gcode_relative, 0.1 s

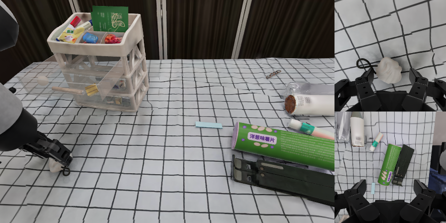R 332 -252 315, -1 0 -100, -100 1 1, 85. L 316 296 34, 20 -7 -98, 31 95 -1, 63. Camera 78 27 378, 74 2 -67, 0 -100 -3

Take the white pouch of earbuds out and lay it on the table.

T2 G91 G1 X-0.3 Y-0.1 Z0.3 A0.0 B0.1 C0.0 S69.7
